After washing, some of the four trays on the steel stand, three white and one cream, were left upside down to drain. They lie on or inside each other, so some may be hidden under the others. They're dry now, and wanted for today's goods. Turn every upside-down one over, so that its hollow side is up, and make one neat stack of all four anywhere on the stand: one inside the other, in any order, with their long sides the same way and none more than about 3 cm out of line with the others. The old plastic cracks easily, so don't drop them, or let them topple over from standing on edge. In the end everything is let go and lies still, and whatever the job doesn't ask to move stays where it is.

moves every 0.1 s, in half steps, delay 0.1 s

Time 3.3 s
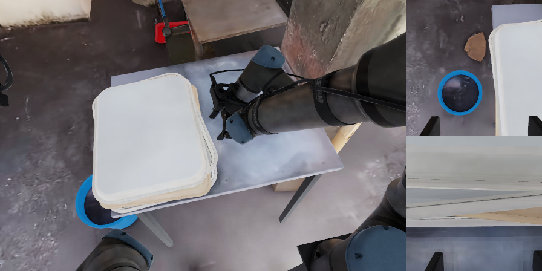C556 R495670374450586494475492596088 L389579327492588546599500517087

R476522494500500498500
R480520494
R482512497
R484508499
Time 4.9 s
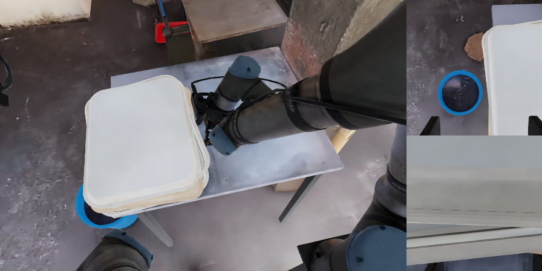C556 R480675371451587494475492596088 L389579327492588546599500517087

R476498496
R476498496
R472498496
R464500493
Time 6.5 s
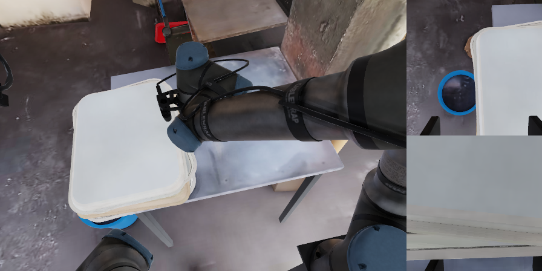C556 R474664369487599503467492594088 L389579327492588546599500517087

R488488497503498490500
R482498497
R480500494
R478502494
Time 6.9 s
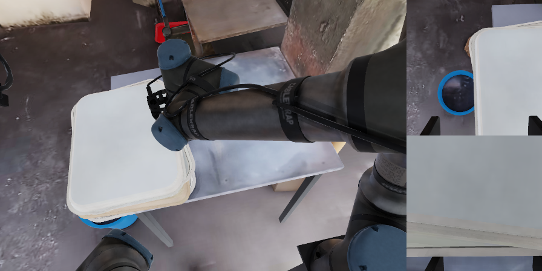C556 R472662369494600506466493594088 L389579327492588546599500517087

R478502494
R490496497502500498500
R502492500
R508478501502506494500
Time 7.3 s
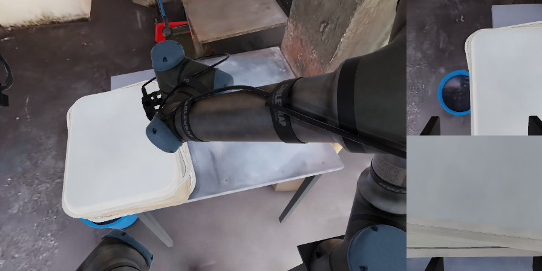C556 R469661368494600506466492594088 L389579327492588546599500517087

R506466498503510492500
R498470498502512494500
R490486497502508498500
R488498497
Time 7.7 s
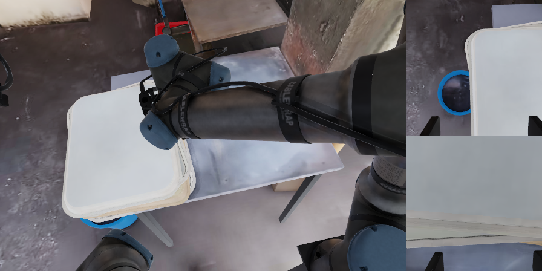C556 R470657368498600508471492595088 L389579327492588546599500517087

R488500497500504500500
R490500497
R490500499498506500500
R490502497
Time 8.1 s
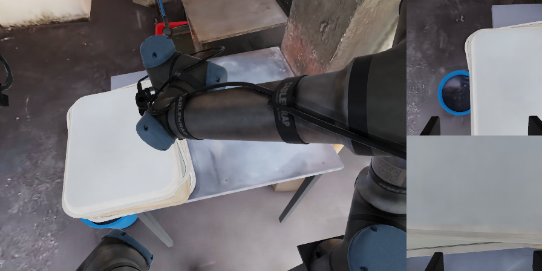C556 R468657368498600508473492596088 L389579327492588546599500517087

R492502499
R494502498500502500500
R494500500
R494500498500504500500
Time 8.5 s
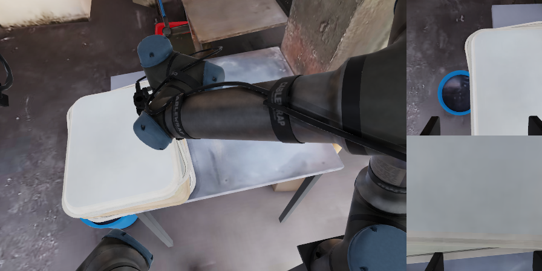C556 R467657367498600507475493597088 L389579327492588546599500517087

R494500500
R494500500
R494500500500502500500
R494500500
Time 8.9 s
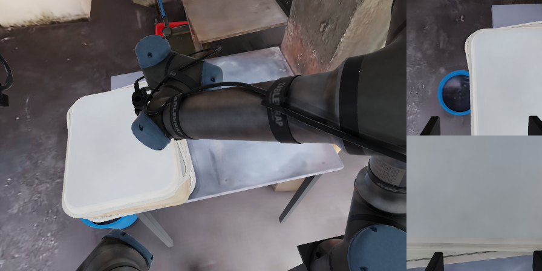C556 R466657367498600507477492597088 L389579327492588546599500517087

R494500498500504500500
R494502498
R494502498
R492502499500502500500
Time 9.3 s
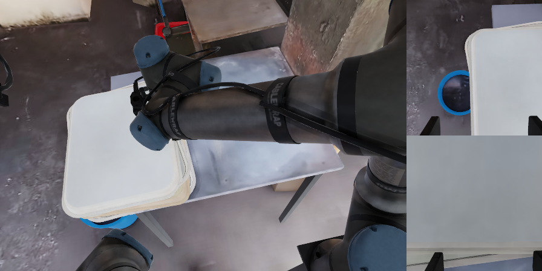C556 R465657367498600507479492597088 L389579327492588546599500517087

R494500500
hold
hold
hold
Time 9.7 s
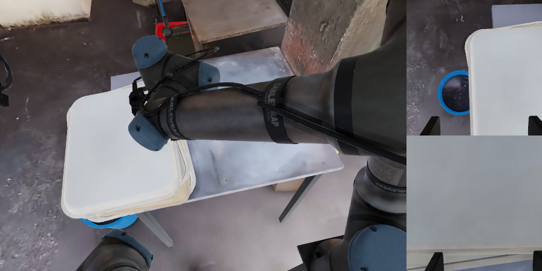C556 R464657367498600508480492598088 L389579327492588546599500517087

R496500494
R493502487
R489500489
R488500493
R484498497
R482498497
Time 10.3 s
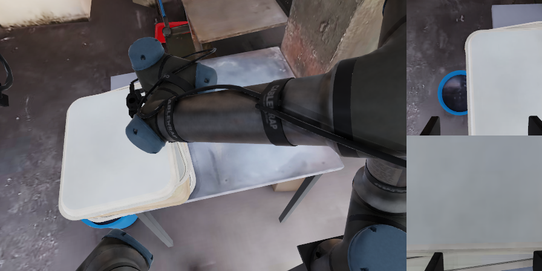C556 R462657365498600508480492598088 L389579327492588546599500517087

R476496498
R472496498500502500500
R468496498
R468498498
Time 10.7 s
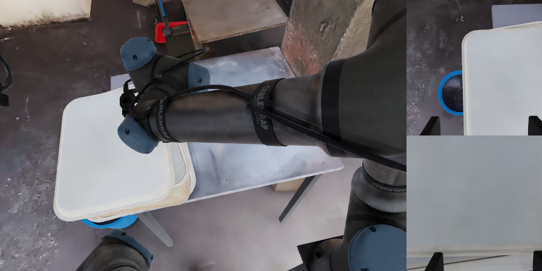C556 R458656365498600508480492598088 L389579327492588546599500517087

R468496498500502500500
R472498498
R480498498
R486500499
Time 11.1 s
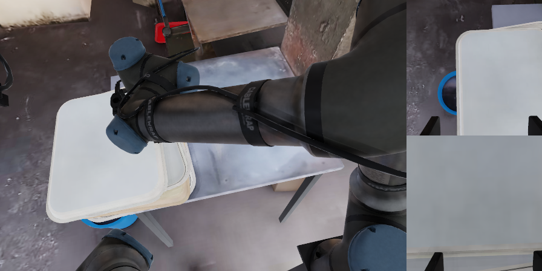C556 R452655365498600508481492598088 L389579327492588546599500517087

R522462500500502500500
R556428502500504502500
R590406503501516508500
R598416500501526512500
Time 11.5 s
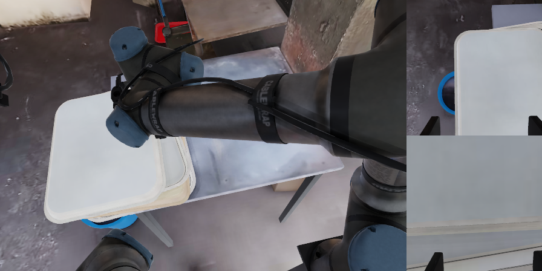C556 R459645365497600508484492598088 L389579327492588546599500517087

R607424496501536514500
R607426494501538516500
R607428494503540516500
R607428494503540518500
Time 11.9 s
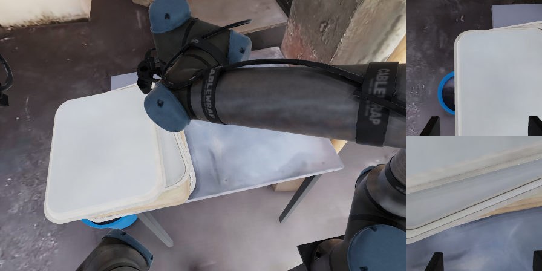C556 R476633364491599510505491599088 L389579327492588546599500517087

R607428494503540518500
R607428494503538518500
R607428492503538516500
R607428494501538516500
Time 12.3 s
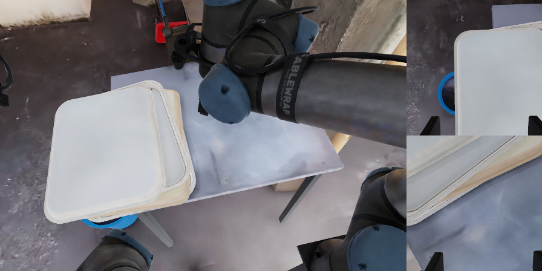C556 R496620362483597515531491595088 L389579327492588546599500517087

R609428492501540518500
R607430494501540518500
R609430492503540516500
R607430494503540516500
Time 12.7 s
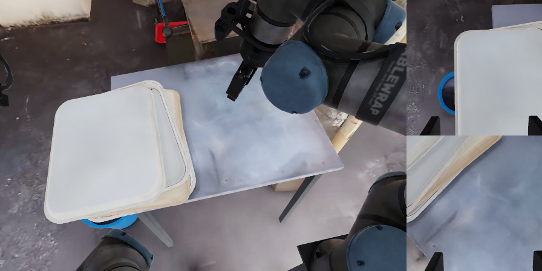C556 R515607361476595521554495584088 L389579327492588546599500517087

R609430492503540516500
R607430492501538518500
R607428492501538516500
R607426494503538518500
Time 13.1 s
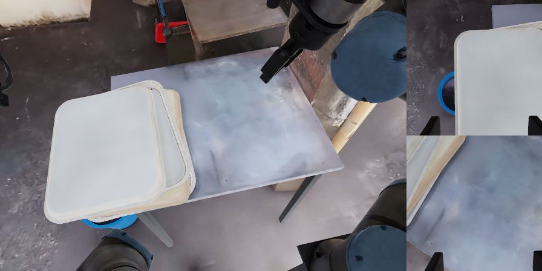C556 R535594360473592528573501568088 L389579327492588546599500517087

R609428494503540516500
R609428494503540518500
R607428492501540516500
R607428492503540518500
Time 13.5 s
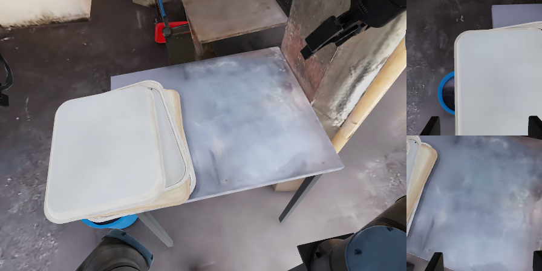C556 R557579359471588538589510545088 L389579327492588546599500517087

R607428492503540516500
R609428492503540516500
R569454495501524510500
R530480498500510506500
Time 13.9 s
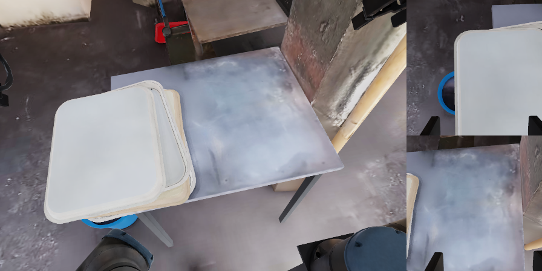C556 R573568358472585545595518525088 L389579327492588546599500517087

hold
hold
hold
hold
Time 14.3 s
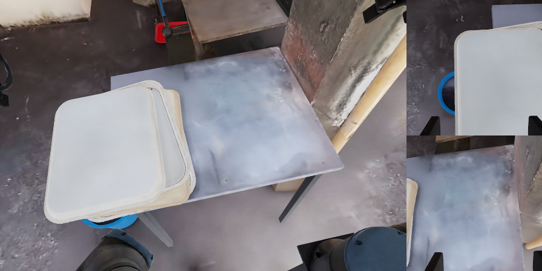C556 R575567358472585545595520523088 L389579327492588546599500517087

L498502502
L494510504496504496500
L487522507491506489500
L483534511485510483500
L477544514482514477500
L473552516480518472500
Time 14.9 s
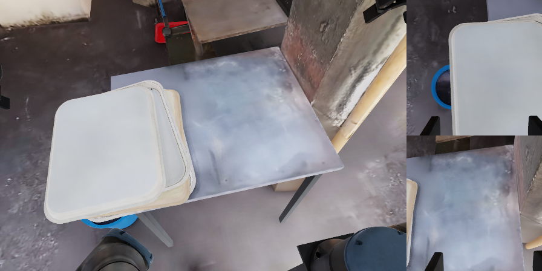C556 R575567358472585545595520523088 L387584328501591540599493513087

L469560518479520466500
L469568518477522462500
L469574516477524454500
L469578516480524450500
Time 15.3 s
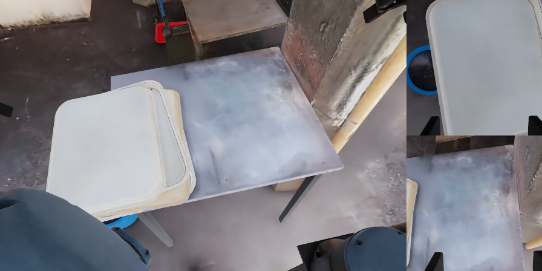C556 R575567358472585545595520523088 L382595331526593525596472502087

L467580513482524444500
L467582513483524440500
L467580511485524437500
L469580514489520433500
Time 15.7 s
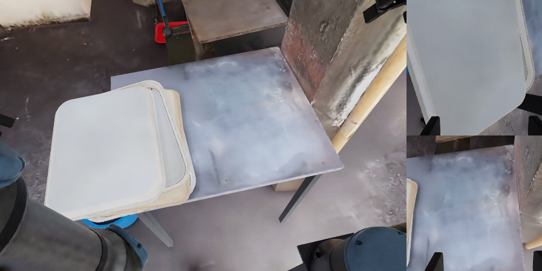C556 R575567358472585545595520523088 L376610334561579508580440493087

L467580511493516431500
L467580511495512429500
L465576511497510430500
L465576511502506428500
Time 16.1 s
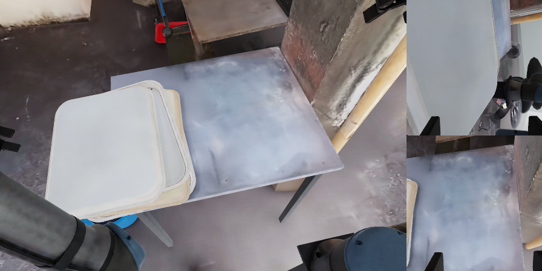C556 R575567358472585545595520523088 L370625336589545497545411490087

L463576511503500430500
L461576511503496432500
L461574511501492436500
L461574511503490438500
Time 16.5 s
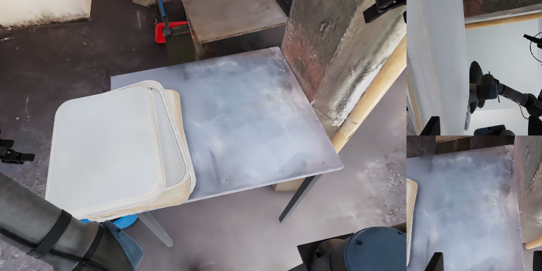C556 R575567358472585545595520523088 L363638338600503497502401489087

L463574511502486442500
L463572509502486448500
L467568508502484454500
L471560506501486460500
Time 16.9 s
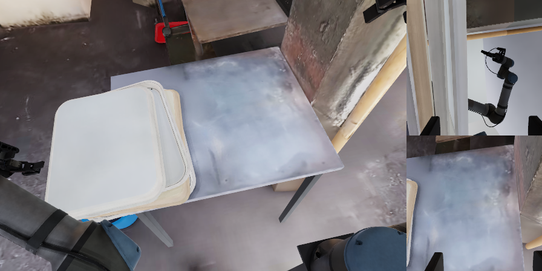C556 R575567358472585545595520523088 L357651340594467505468406486087

L477554506501486466500
L482544505498488474500
L486534503500490480500
L490522501499494488500
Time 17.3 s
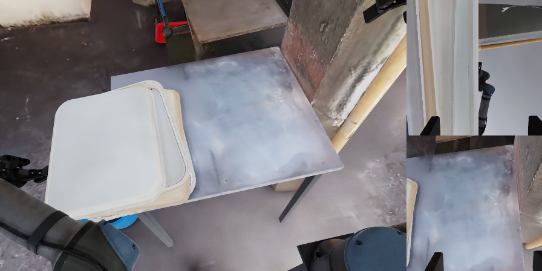C556 R575567358472585545595520523088 L353661341585448513451415482087

L496510500
hold
hold
hold
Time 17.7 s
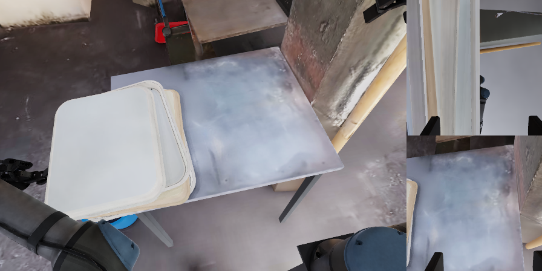C556 R575567358472585545595520523088 L352663341582445514448417482087

hold
L510496503502502496460
L522492506503502490460
L532490506503502486460
L530492504501500488467
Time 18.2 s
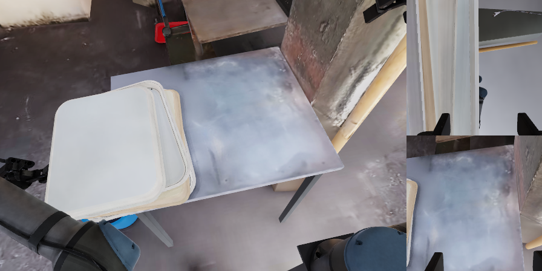C556 R575567358472585545595520523088 L355661342580441513444419481054

L528490504503502488482
L530490506503502488490
L532488506503502486500
L530492506503500486500
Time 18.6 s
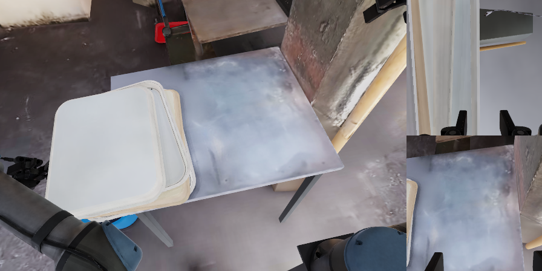C556 R575567358472585545595520523088 L359660343576436512439423480037

L528488504503500488500
L526488504503502492500
L526486504500502494500
L522484506500502494500
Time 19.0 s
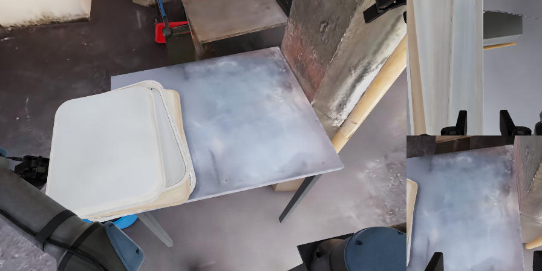C556 R575567358472585545595520523088 L365658343572431510434428480037

L518486503
L526476504
L536464505
L536466507
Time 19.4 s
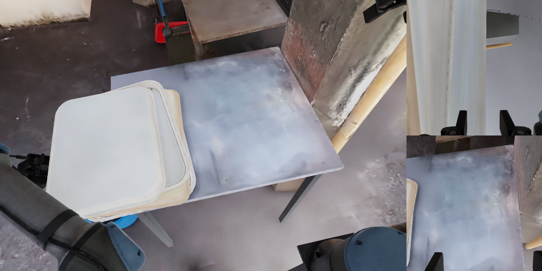C556 R575567358472585545595520523088 L368654344570429510432429480037

L526476504
L516486503
L512488503
L506494502502500498463
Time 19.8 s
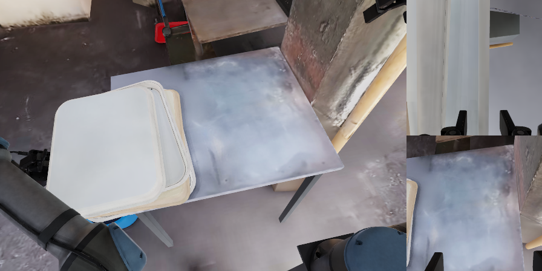C556 R575567358472585545595520523088 L373650345570430510432429480037

L504496500500500498463
L502498500500500500465
L502500500500500500481
L500500500500500500492
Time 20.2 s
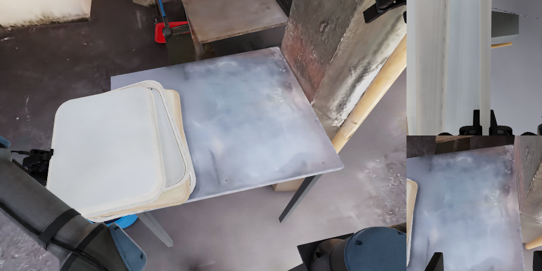C556 R575567358472585545595520523088 L373650345570429510432430480008

L500498500500500500492
L500500500500500500492
hold
hold
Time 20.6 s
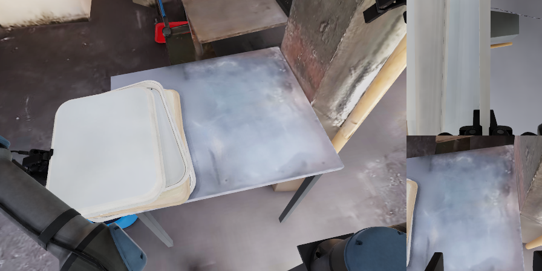C556 R575567358472585545595520523088 L373650345570429510432430479008

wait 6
L500494500
L502488500500500504492
L504470498497500510492
L504458496497500514492
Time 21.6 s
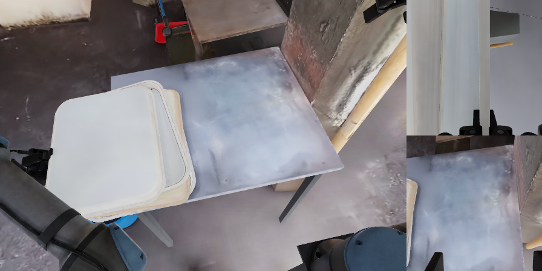C556 R575567358472585545595520523088 L374648345571430510433429479008

L512420495494498526492
L520394496493496534492
L530374496491496541492
L536380499491496541492
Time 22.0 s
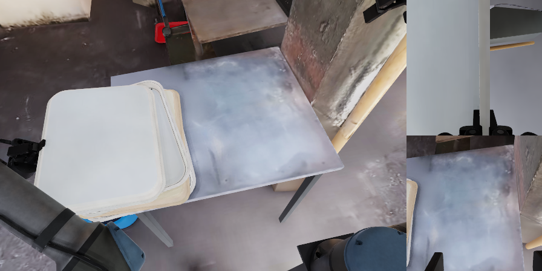C556 R575567358472585545595520523088 L376633344581444514446418482008

L546382502491496541492
L552384502491496541492
L562390505491496541492
L568394505491496543492
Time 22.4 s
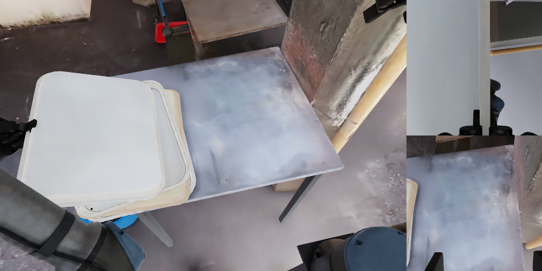C556 R575567358472585545595520523088 L385612344593468518470406486008

L578400508493498544492
L581402510491498543492
L589410513491498541492
L593416513491496541492
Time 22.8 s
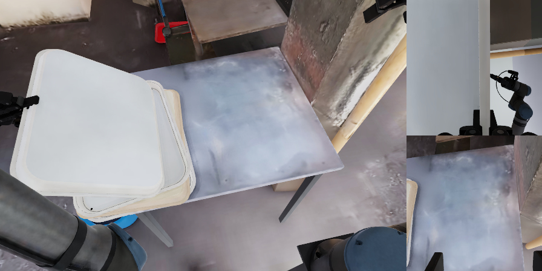C556 R575567358472585545595520523088 L399594346598496521497400492008

L599426514491496543492
L601430516490496545492
L595436515491496543492
L587440515491496543493
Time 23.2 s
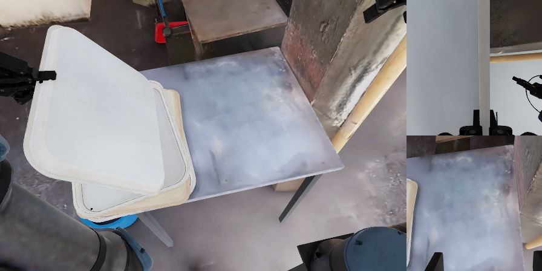C556 R575567358472585545595520523088 L416580349594524523525403498008

L575448512491496543493
L569450511490496545493
L552458508491498543493
L542462507491498543493
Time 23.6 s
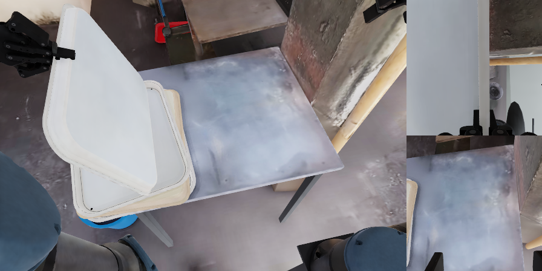C556 R575567358472585545595520523088 L430570351583551522551414505007

L522474504489498543493
L514482501488496545493
L504488500486496545493
L506488500489498543493
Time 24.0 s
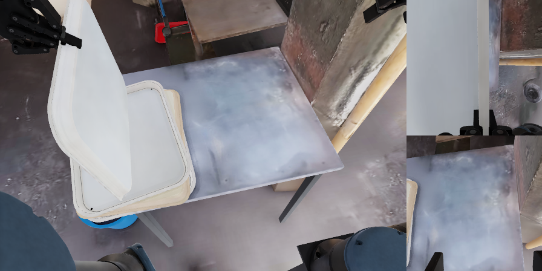C556 R575567358472585545595520523088 L434566352565574519573433512007

L504488500487498543493
L504490500489498543493
L502488500487498543493
L502488500489500543493
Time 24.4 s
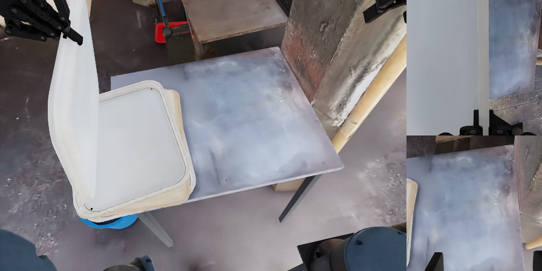C556 R575567358472585545595520523088 L435564351542590512588457518007

L502488500487500543493
L504488502489500543493
L504488502487498543493
L504488500487500543493
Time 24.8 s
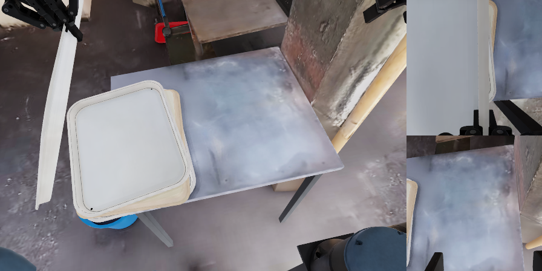C556 R575567358472585545595520523088 L435562351512599504597488521007

L502492500492500527493
L500496502497500512493
hold
hold
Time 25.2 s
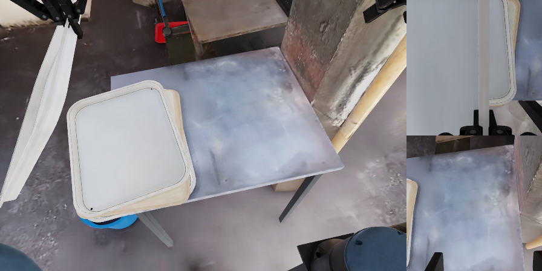C556 R575567358472585545595520523088 L436561351500600500598500521007

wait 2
L500500502502502500493
L502502504502506500493
L505506508500510500493
L511510513500516498493
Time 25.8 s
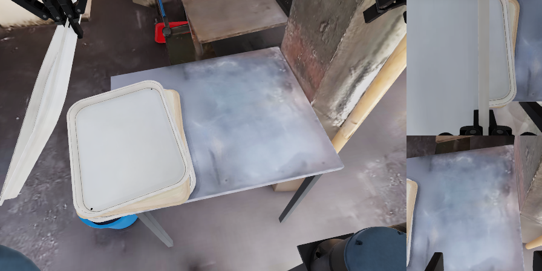C556 R575567358472585545595520523088 L436561352500600500598500520007

L515514519500522498493
L518516521502528498493
L520520526502532498493
L524522530504538498493
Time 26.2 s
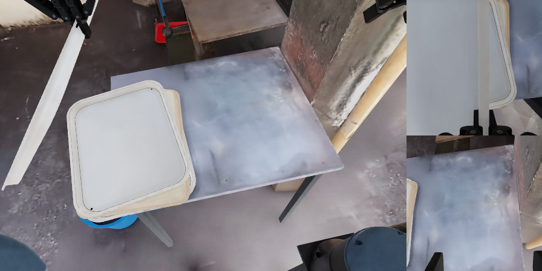C556 R575567358472585545595520523088 L438563355501600501600499505007

L527526534504542498493
L531528535502546498493
L533532537502550498493
L537534539504554498493
